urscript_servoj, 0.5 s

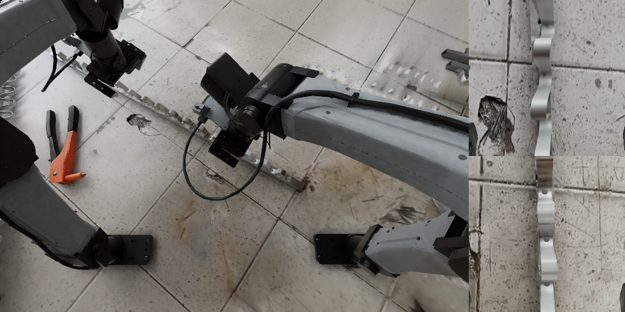R joints 48 105 81 -49 -3 -11, 265 0 103, 16 26 -95, 86 -51 0, 98. L joints -7 120 105 -65 -16 -65, 445 299 107, 19 25 -95, 86 -52 3, 98. Camera 79 -11 547, 30 1 -95, 0 -100 -1
servoj([0.8448, 1.8261, 1.4197, -0.8606, -0.0522, -0.1883]) # right
rq_move(0) # right
servoj([-0.1224, 2.0929, 1.8241, -1.1390, -0.2750, -1.1394]) # left
rq_move(0) # left

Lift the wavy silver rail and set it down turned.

servoj([0.8470, 1.8358, 1.4350, -0.8685, -0.0590, -0.1927]) # right
servoj([-0.1252, 2.1022, 1.8271, -1.1615, -0.2868, -1.1499]) # left
